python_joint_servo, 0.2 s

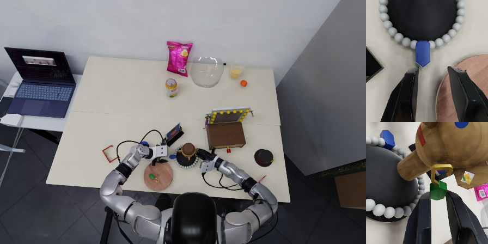R joints -42 -56 63 -2 3 -15 1, 310 -24 77, 49 82 -30, 64 -11 76, 15. L joints -46 69 -50 2 -35 15 -58, 276 128 48, 4 -67 -75, -99 -10 3, 30. Camera 56 42 1001, 40 2 -92, 7 -100 1
right.servo_j([-0.740, -0.981, 1.096, -0.030, 0.044, -0.257, 0.022])
right.gripper.move(0.015)
left.servo_j([-0.799, 1.199, -0.869, 0.043, -0.607, 0.267, -1.019])
left.gripper.move(0.030)

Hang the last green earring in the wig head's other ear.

right.servo_j([-0.742, -0.974, 1.100, -0.038, 0.029, -0.214, 0.008])
right.gripper.move(0.000)
left.servo_j([-0.822, 1.275, -0.877, -0.016, -0.551, 0.219, -1.090])
left.gripper.move(0.032)
